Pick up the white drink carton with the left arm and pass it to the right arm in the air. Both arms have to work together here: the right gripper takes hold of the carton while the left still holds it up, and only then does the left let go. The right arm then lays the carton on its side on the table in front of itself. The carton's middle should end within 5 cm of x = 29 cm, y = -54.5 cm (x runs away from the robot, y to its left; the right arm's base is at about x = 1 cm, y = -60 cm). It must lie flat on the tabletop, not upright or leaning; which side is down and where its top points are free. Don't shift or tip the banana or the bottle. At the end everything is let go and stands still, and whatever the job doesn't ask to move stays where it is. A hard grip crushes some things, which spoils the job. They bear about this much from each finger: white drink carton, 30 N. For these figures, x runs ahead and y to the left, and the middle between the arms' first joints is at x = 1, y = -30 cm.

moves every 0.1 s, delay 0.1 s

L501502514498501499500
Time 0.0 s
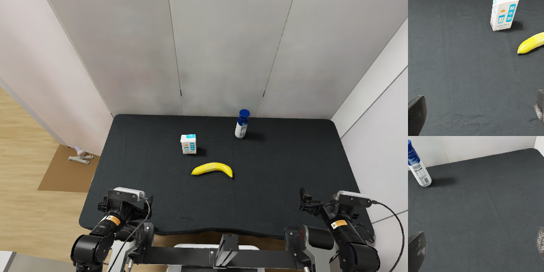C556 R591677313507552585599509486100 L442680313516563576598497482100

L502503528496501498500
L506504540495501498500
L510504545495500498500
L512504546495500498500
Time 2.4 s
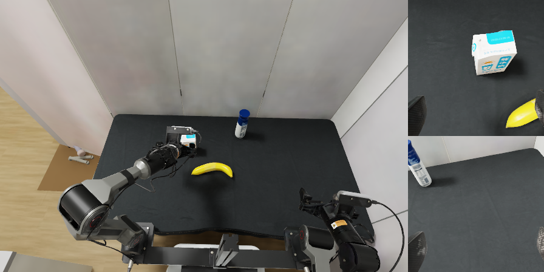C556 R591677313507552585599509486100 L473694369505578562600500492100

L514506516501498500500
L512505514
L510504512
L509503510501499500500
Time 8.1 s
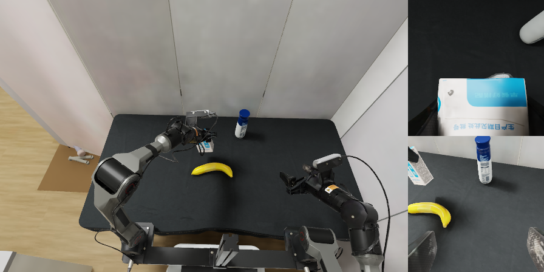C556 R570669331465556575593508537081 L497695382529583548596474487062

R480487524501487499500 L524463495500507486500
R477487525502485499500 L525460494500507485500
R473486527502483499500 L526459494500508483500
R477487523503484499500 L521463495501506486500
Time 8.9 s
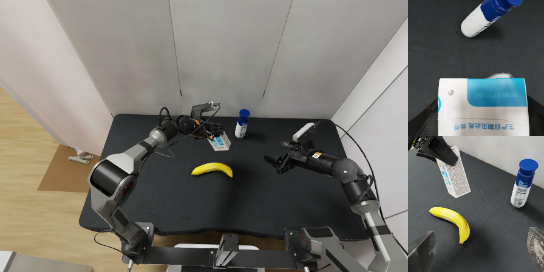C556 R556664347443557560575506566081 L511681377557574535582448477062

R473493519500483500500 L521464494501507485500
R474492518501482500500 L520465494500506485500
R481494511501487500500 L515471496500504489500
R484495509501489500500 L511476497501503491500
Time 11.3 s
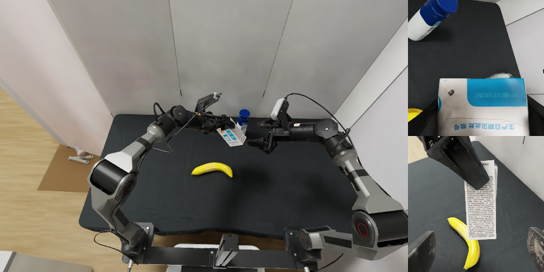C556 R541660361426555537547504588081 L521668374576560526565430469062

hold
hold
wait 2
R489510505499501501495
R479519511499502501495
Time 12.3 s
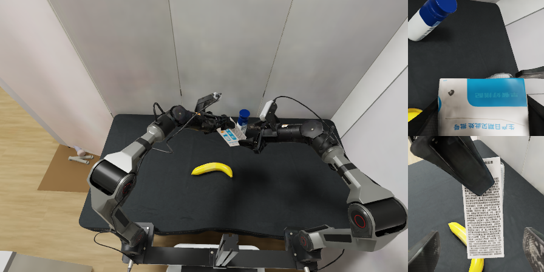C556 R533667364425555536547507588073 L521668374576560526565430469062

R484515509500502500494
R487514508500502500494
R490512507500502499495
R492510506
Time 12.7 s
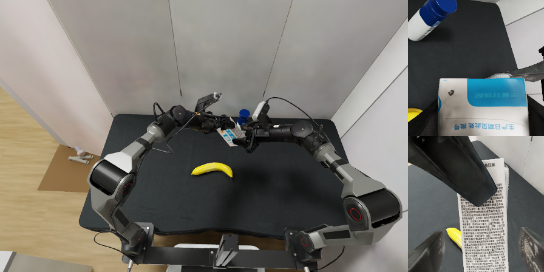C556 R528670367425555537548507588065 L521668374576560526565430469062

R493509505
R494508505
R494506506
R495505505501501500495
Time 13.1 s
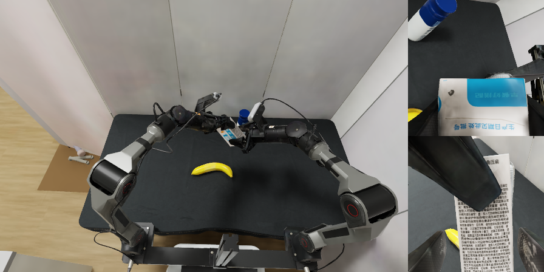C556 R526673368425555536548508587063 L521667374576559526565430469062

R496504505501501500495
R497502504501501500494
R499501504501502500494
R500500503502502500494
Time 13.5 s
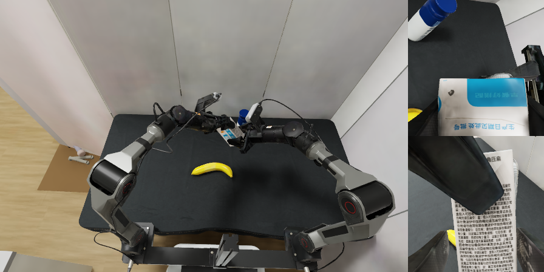C556 R524675368425555536548508587057 L521667374576559526565430469062

R500499503502502499494
R500500502501501499494
R501500502501501499494
R501500502501501499494
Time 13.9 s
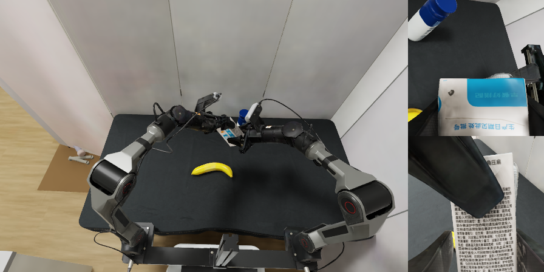C556 R524674369425555537548508587048 L521667374576559526565430469062

R501500501501501500494
R501500500500500500494
R501500499500500500494
R500500499500500500494
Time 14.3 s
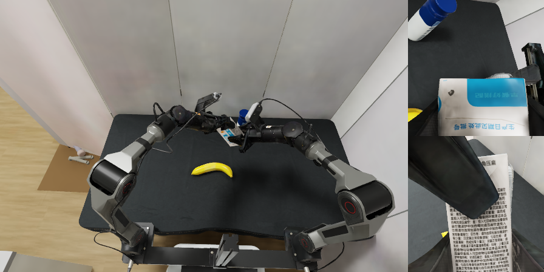C556 R524674369426555538549507587042 L521667374576560526565430469062

R500500499500500500495
R500500499500500500495
R500500499500500500507
L500500500500500500531
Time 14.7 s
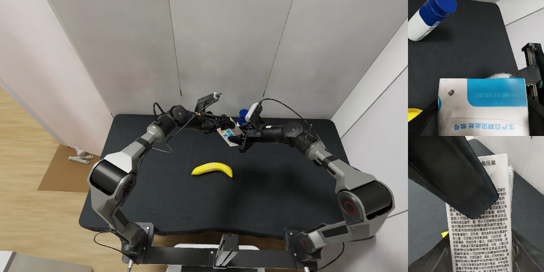C556 R524674369426555538549507587041 L521667374576560526565430469062

L500500500500500500531
L500502500500500500519
R499495501 L499508499
R499495502 L500509499
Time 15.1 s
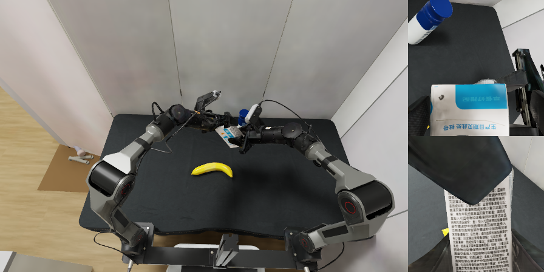C556 R525676369426556537549507587041 L521665374577558527564430468092

R499495502 L499509499
R499495502 L499507500
R499496502 L488497496
R500496501 L477487492
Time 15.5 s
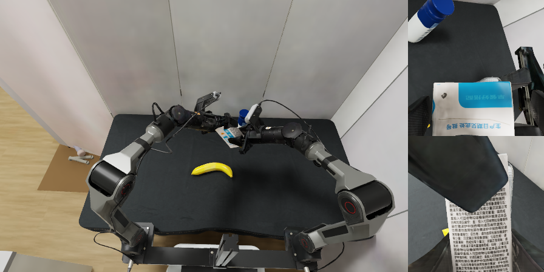C556 R524676369426556537549507587041 L520666373577559526564430469092

R500497501 L476484490
R507502498499501498500 L473478486
R515508496497502496500 L470478484
R522512493496504494500 L465477483
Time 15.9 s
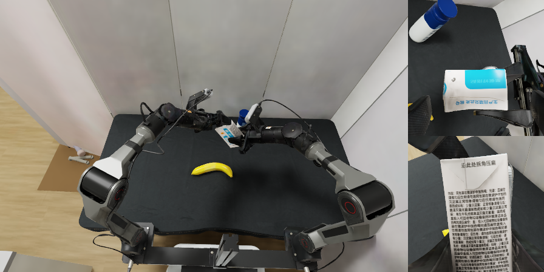C556 R525675369426556537549507587041 L513660372577558527564429469092

R530522489493505491500 L468479484
R535529486491506489500 L472483485
R538534485490506488500 L475484487
R529526487492504491500 L482488490
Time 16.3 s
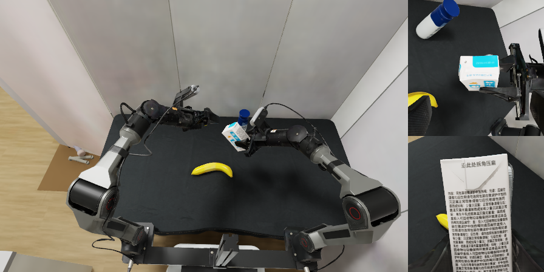C556 R533680366433564538555507583041 L503653368577558527564429469092

R529527487492504491500 L490493494
R531528487492504490500 L496497496
R536533485490506488500 L497498497
R528527487492504490500 L497498498
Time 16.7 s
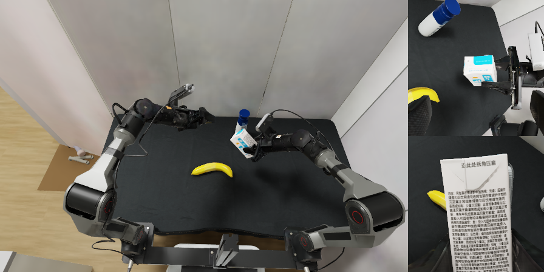C556 R542687363442572537560508580041 L500651367577558526564429470092

R529527486492505490500 L497498498
R532529486492505489500 L498498498
R537533484490506488500
R530527487492505491500
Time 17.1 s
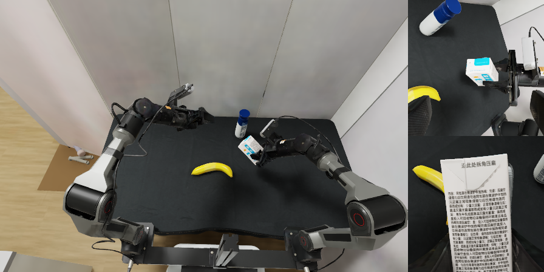C556 R550695360451580534565507576041 L499651366577559526564430469092

R530528486492505490500
R532529485491505489500
R537534484490506488500
R530527487492505490500
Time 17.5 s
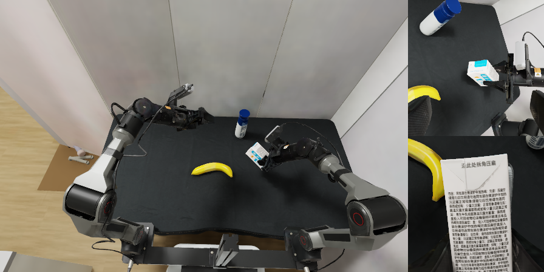C556 R559702356461587530570507571041 L499651366577559526564430469092

R529529486492505490500
R531533485491505489500
R536538484489507487500
R530531487492505490500
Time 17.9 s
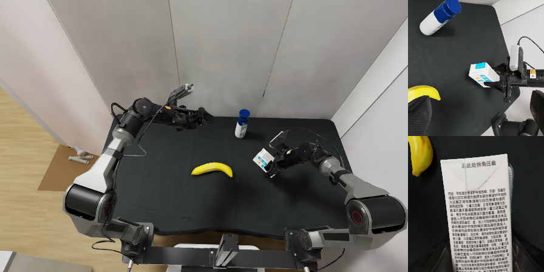C556 R567709353471592525574505567041 L499651366577559526564430469092

R526532489493505490500
R523533491494504491500
R523534490493505491500
R521532490493504492500
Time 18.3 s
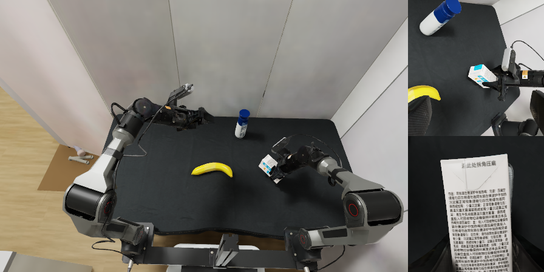C556 R573717350480596520578503562041 L499651366577559526564430469092

R519527490494503493500
R514520492496502495500
R510518493497501496500
R508517494498500497500
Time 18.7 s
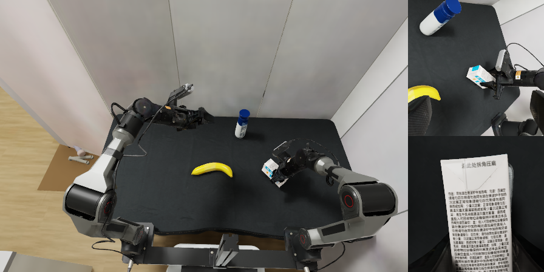C556 R577723349485598517580502559041 L499651366577559526564430469092

R507518493498500498500
R506518493497499498500
R506518492497499498500
R505517493497499498500
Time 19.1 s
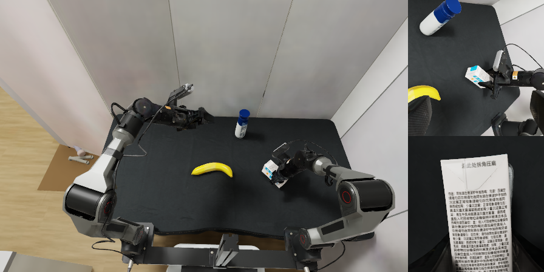C556 R577726349487598517581501559041 L499651366577559526564430469092

R505516492
R505513492
R505510492
R505509492
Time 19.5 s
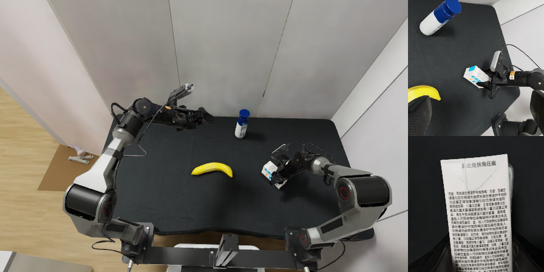C556 R577729349487598517581501559041 L499651366577559526564430469092

R505508492
R505508492
R505508492
R504507493
R503505495
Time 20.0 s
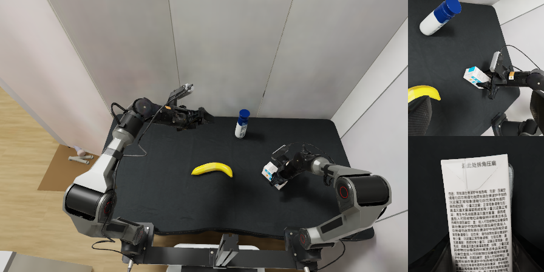C556 R578729349487598516581501559041 L499651366577559526564430469092

R503504495
R502504495
R502504495
R502503495
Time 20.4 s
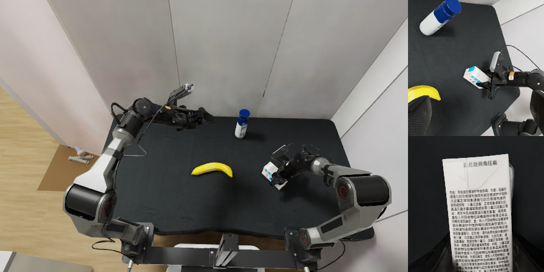C556 R578730349487598516581501559041 L499651366577559526564430469092

R502503495
R501503495
R500502496
R500502496
R500502496499500500528
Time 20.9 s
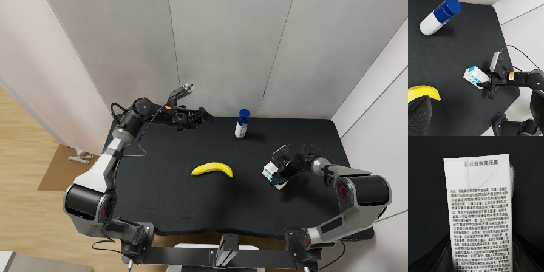C556 R578730349487598517581500559041 L499651366577559526564430469092

R500502497499500500528
R499499500500500500517
R498495506
R498495507
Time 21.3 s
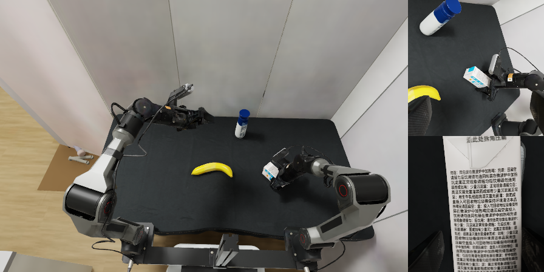C556 R579732346488598513580502559067 L499651366577559526564430469092

R498495508
R498495507
R500481502
R502468497
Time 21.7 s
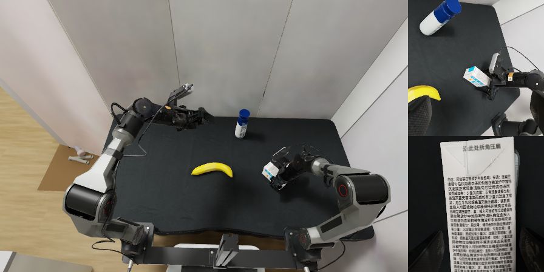C556 R579731347488598514580501559067 L499651366577559526564430469092

R505451492
R508442489
R509444489
R509449489
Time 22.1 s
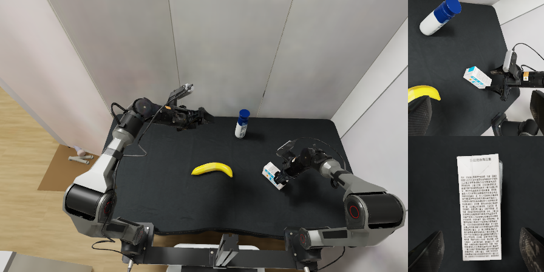C556 R580715346487598516580501560067 L499651366577559526564430469092

R506470491
R504485495
R503497498
R503499500
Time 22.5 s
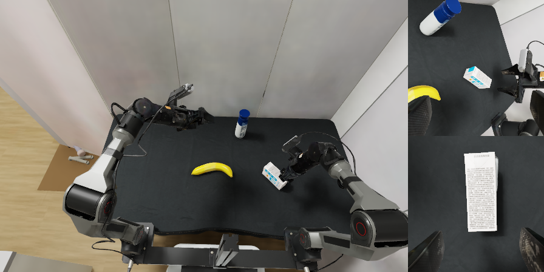C556 R581705343487598515580502560067 L499651366577559526564430469092

R502499501
R502499501
hold
hold
hold
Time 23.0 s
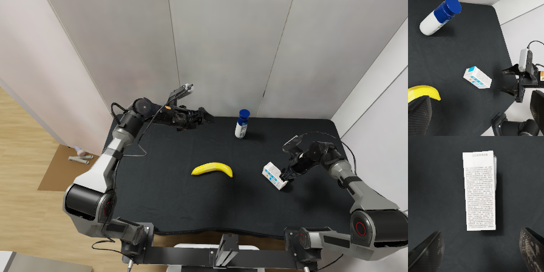C556 R581705343487598515580501560067 L499651366577559526564430469092

hold
hold
hold
hold
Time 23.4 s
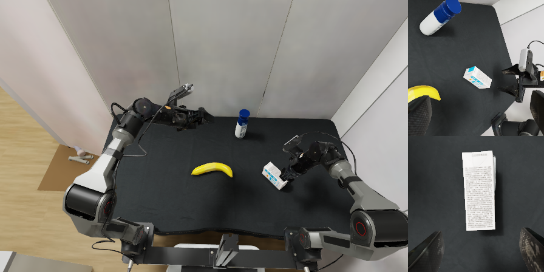C556 R582705344488598515580501560067 L499651366577559526564430469092

hold
hold
hold
hold
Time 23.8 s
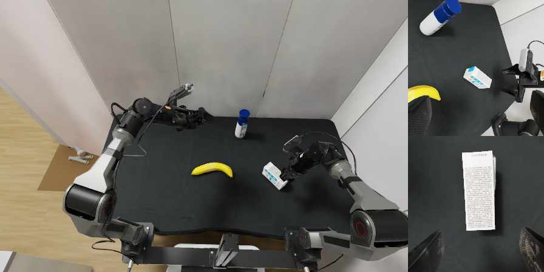C556 R582705344488598515580501560067 L499651366577559526564430469092

hold
hold
hold
hold
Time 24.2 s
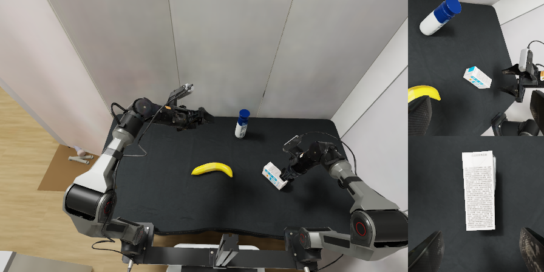C556 R582705344488598515580501560067 L499651366577559526564430469092

done
